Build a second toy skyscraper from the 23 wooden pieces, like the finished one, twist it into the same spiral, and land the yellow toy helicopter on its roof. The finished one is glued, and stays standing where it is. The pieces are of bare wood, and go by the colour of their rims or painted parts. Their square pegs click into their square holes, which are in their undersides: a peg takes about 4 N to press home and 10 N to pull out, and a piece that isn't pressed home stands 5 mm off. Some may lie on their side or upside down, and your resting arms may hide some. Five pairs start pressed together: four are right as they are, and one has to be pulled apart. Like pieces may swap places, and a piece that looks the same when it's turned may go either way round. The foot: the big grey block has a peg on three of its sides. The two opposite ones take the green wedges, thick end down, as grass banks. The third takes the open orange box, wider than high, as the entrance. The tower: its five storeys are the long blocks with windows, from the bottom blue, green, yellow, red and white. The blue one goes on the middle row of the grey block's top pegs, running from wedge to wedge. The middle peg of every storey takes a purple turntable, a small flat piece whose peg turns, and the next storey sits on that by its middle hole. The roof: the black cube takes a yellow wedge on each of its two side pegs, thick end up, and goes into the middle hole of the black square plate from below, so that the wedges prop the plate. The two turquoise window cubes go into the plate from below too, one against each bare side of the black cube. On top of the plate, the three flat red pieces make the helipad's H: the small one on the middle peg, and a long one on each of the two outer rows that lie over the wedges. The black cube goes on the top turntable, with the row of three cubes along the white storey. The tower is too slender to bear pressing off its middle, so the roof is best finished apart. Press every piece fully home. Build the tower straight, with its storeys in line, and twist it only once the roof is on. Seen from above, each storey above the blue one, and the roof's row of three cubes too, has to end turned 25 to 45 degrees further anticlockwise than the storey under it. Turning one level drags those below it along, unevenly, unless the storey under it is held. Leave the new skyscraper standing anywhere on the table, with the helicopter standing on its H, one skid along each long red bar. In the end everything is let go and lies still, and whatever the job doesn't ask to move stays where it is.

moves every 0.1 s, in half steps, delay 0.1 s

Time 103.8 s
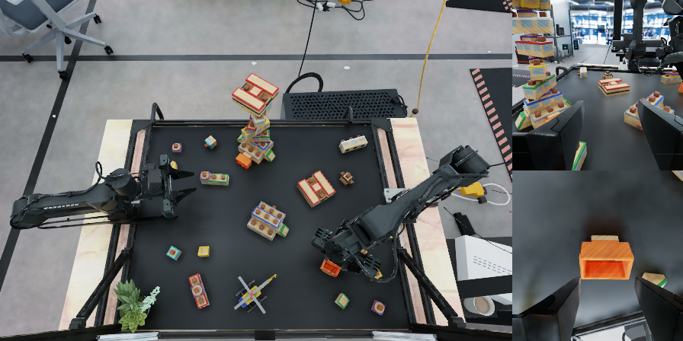C566 R557736278482594471585500448045 L453710336598505521521498402046

L500468500501500494500
L500470500501500494500
L500468500501500494500
L499466502502498492500
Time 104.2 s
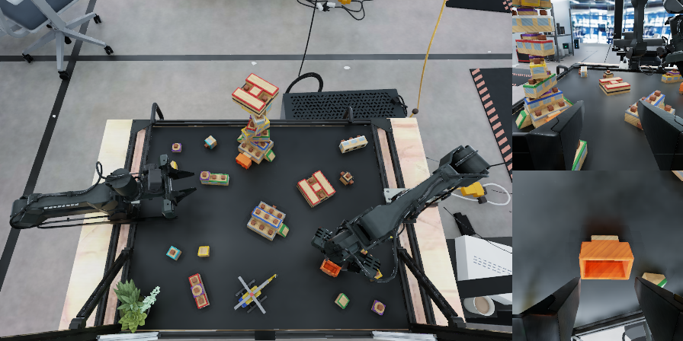C566 R557736278482594471585500448045 L453711336598505521521498402046

L498466499502500492500
L499468502502500492500
L498470504502500492500
L498470499501500494500
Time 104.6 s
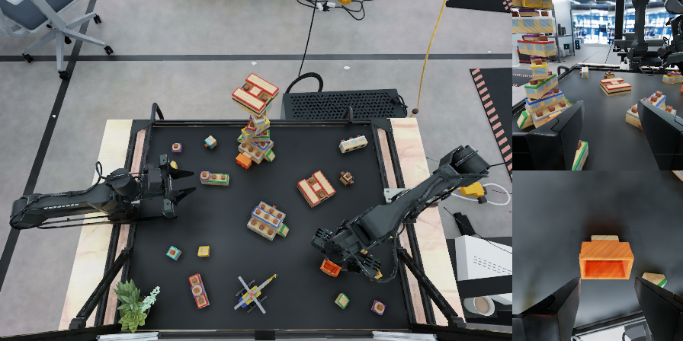C566 R557736278482594471585500448045 L453710336598504520520498402046

L498472499
L500470500501500494500
L499468502501500494500
L498466499502500492500
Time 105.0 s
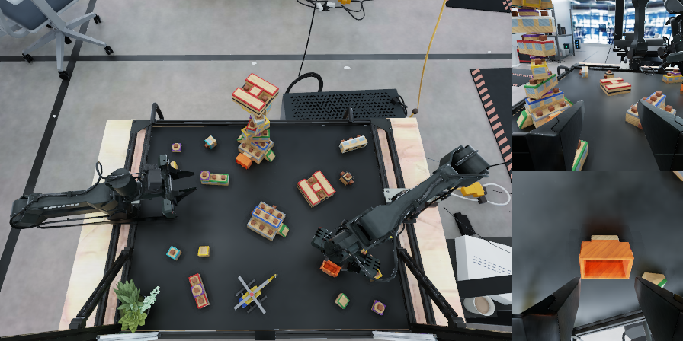C566 R557736278482594471585500448045 L453710336598505520521498402046

L498466499502500492500
L500468500502500492500
L500472500501500494500
L500486500499500497500
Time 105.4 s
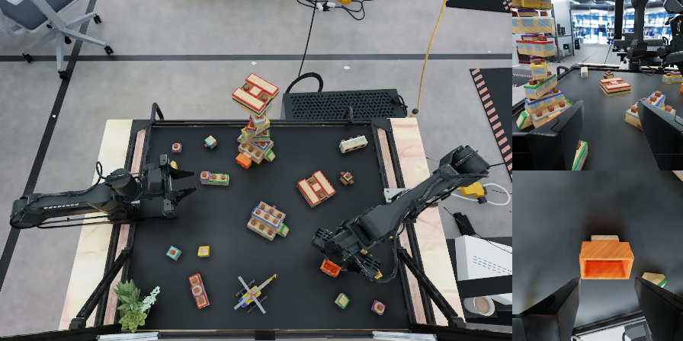C566 R557736278482594471585500448045 L453710336598505520521498402046

L500492500
L500488500
L500492500
L500494500
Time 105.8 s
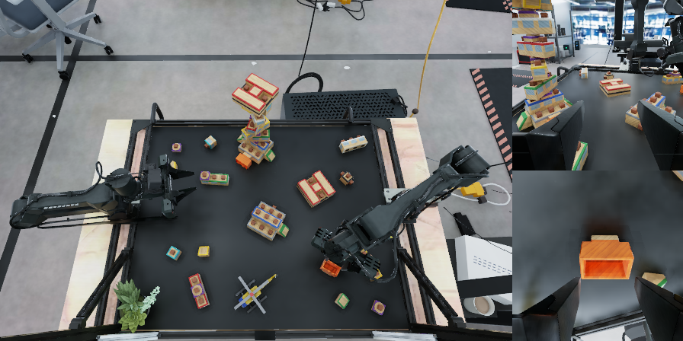C566 R557736278482594471585500448045 L453710336598504520521498402046

L500494500
hold
L500494500
hold
L500494500
L500494500
L500494500
L500494500
L500496500
hold
hold
L500494500
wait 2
L500494500
L500494500
L499494502
L499494502
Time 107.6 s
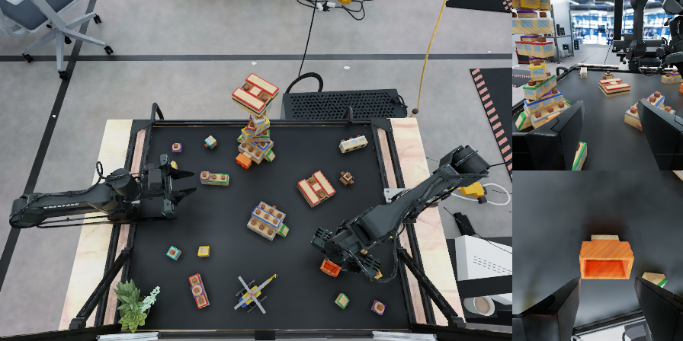C566 R557736278482594471585500448045 L453710336598504520520498402046

L498494499
hold
L501496498
L501494498
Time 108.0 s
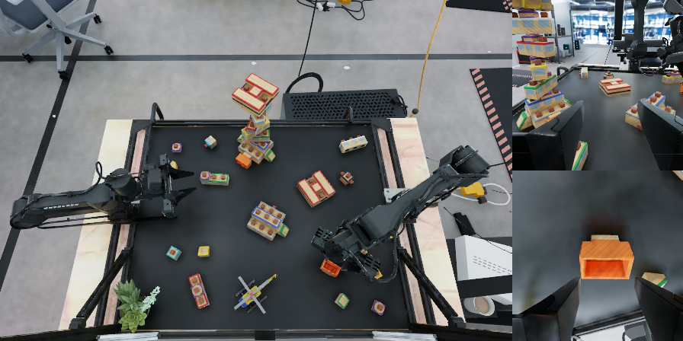C566 R557736278482594471585500448045 L453710336598504520520498402046

L500494500
hold
L500494500
L501494498
L500494500
L500494500
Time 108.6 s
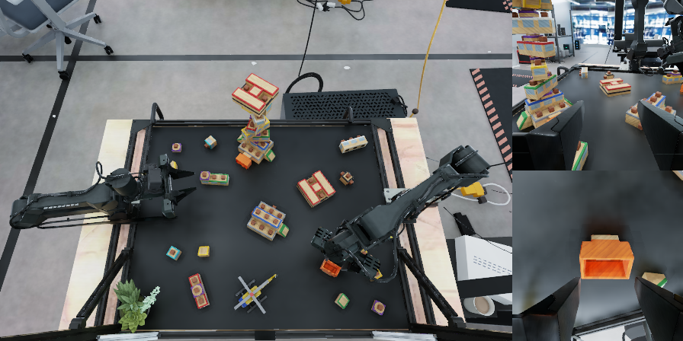C566 R557736278482594471585500448045 L453710336598504520520498402046

L500494500
L500494500
hold
L499496497
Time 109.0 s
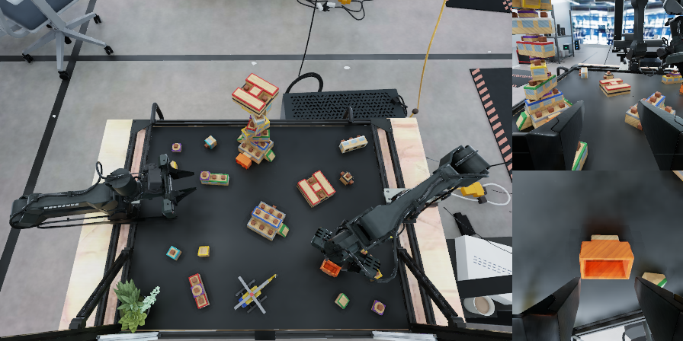C566 R557736278482594471585500448045 L453710336598504520520498402046

L500494500
L500496500
L501494498
L501494498
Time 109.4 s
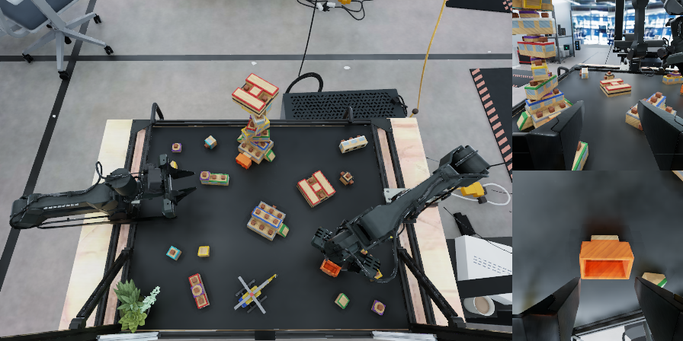C566 R557736278482594471585500448045 L453710335598504520520498402046

L499496502
L498494499
L500494500
L500494500
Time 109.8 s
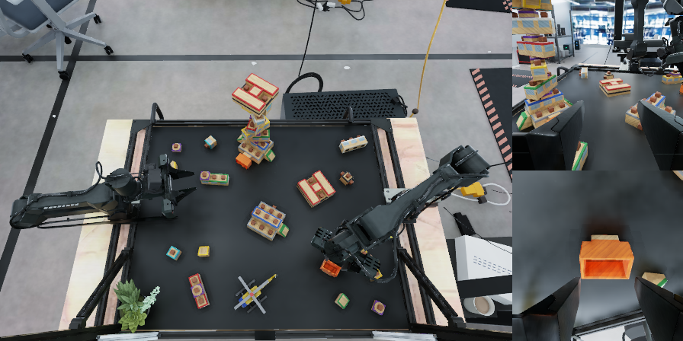C566 R557736278482594471585500448045 L453710336598504520520498402046

hold
L501496498
L500494500
L500494500
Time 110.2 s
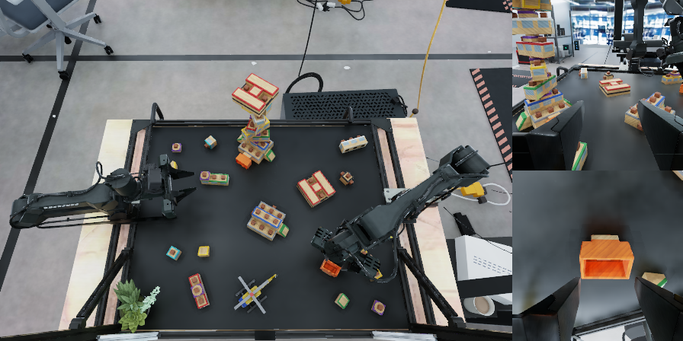C566 R557736278482594471585500448045 L453710336598504520520498402046

L498496499
L500494500
L500494500
hold
L500496500
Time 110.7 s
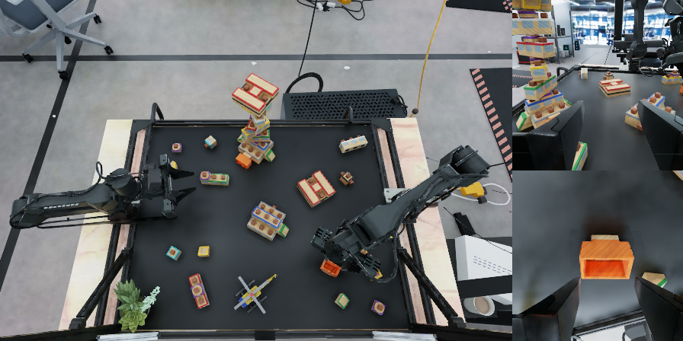C566 R557736278482594471585500448045 L453710336598504520520498402046

L500494500
L500494500
L500494500
L500496500
hold
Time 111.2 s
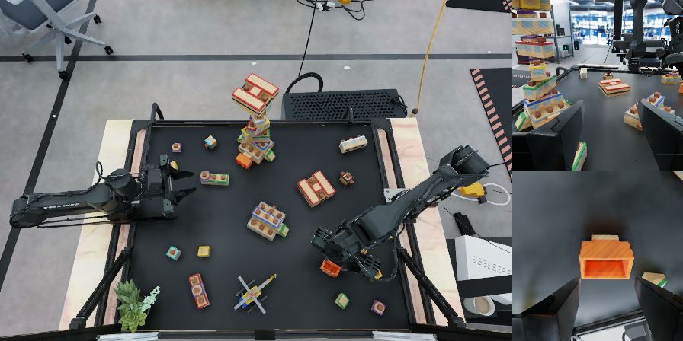C566 R557736278482594471585500448045 L453710336598504520520498402046

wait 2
L500494500
L500496500
L500494500
L499494502
L500494500
L500496500
L500494500
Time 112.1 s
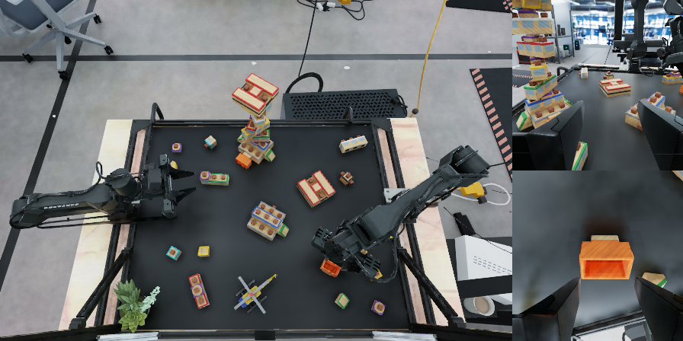C566 R557736278482594471585500448045 L453710336598504520520498402046

L500494500
L499494497
L500494500
L499496502
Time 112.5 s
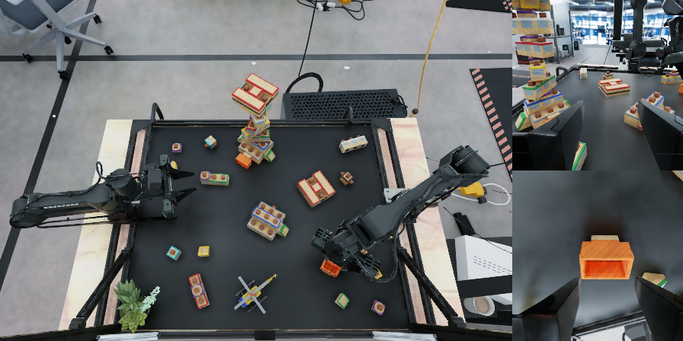C566 R557736278482594471585500448045 L453710336598504520520498402046

hold
L500494500
L500492500
L499494502
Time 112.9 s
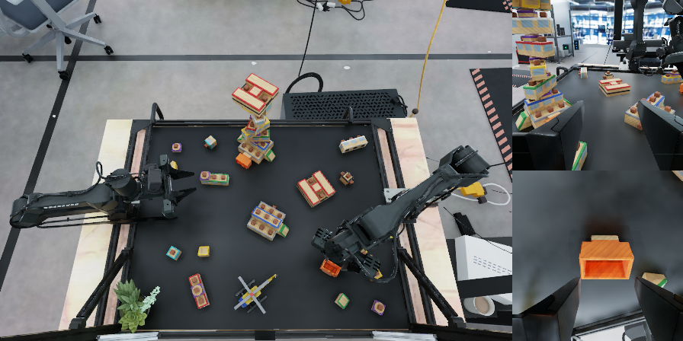C566 R557736278482594471585500448045 L453710336598504520520498402046

L500494500
L500494500
L499494502
L500494500
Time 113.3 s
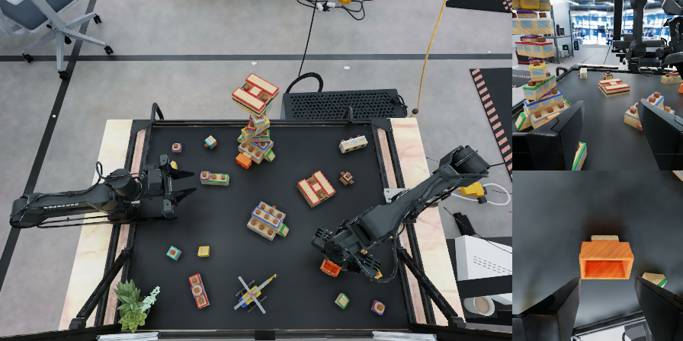C566 R557736278482594471585500448045 L453710336598504520520498402046

L499494502
hold
L500496500
L500494500
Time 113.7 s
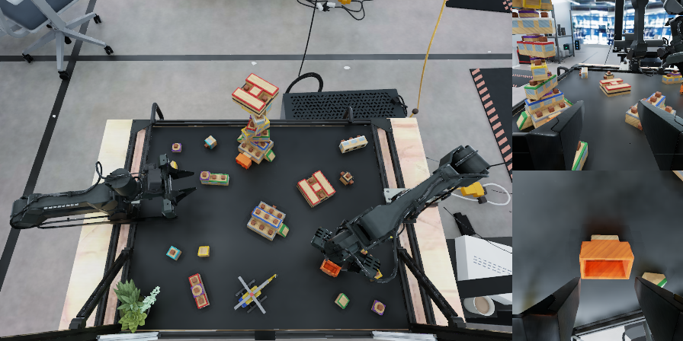C566 R557736278482594471585500448045 L453710336598504520521498402046

L500496500
L500494500
L500494500
L500494500
L499494502
L500494500
L500494500
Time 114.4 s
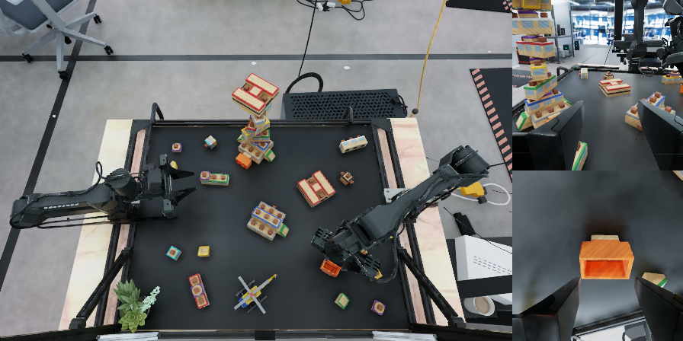C566 R557736278482594471585500448045 L453710336598504520520498402046

L500494500
L500494500
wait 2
L500496500
L500494500
L499494502
L500494500
L500492500
hold
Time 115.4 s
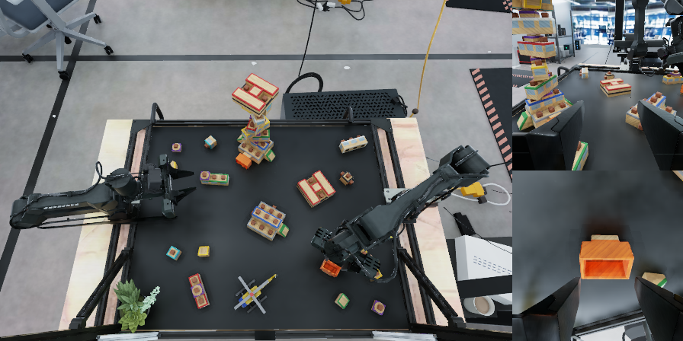C566 R557736278482594471585500448045 L453710336598504520520498402046

L500494500
L500494500
L500496500
hold
L500496500
L500496500
L500494500
L500492500
L500494500
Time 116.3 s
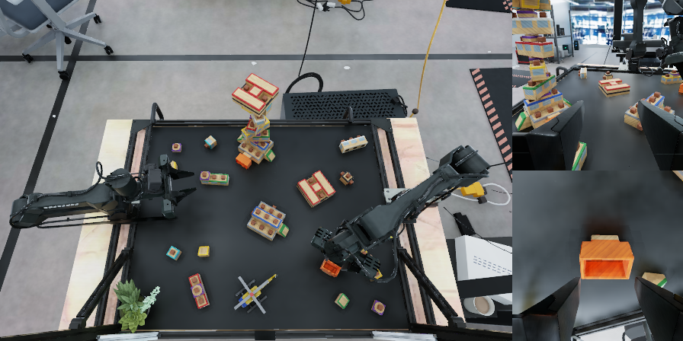C566 R557736278482594471585500448045 L453710336598504520520498402046

L500494500
L499494502
L500494500
L500494500
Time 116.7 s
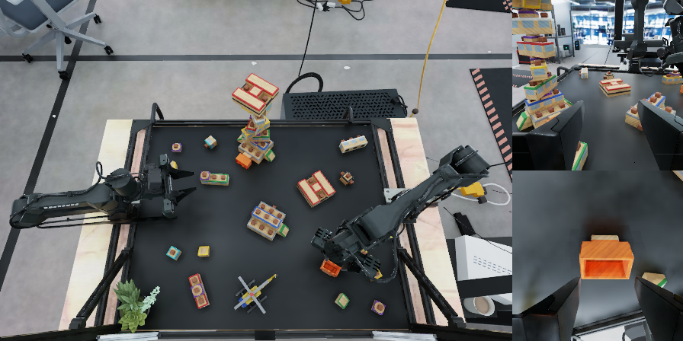C566 R557736278482594471585500448045 L453710336598504520521498402046

L500494500
L500496500
L500496500
L500496500
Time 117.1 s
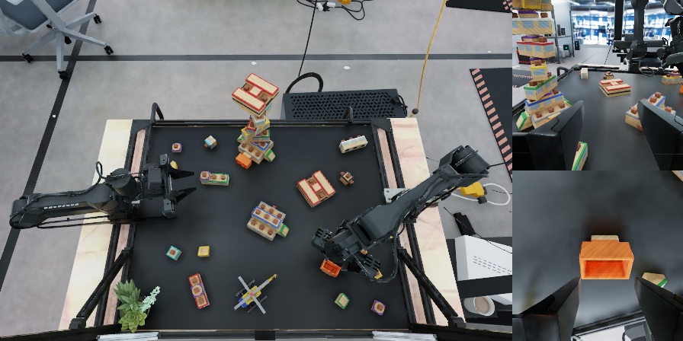C566 R557736278482594471585500448045 L453710336598504520520498402046

L498494499
L499494502
L500496500
L501494498
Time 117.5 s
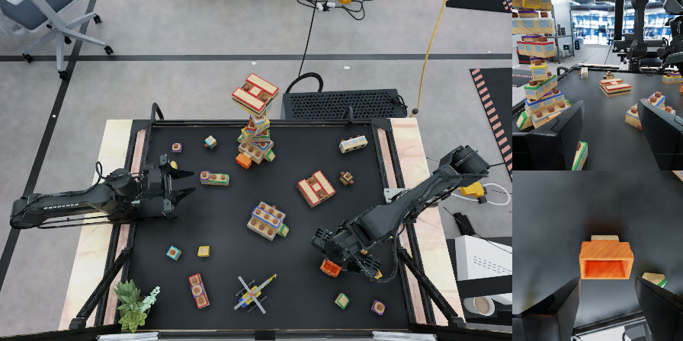C566 R557736278482594471585500448045 L453710336598504521521498402046

L500494500
L499496502
L500494500
L500494500
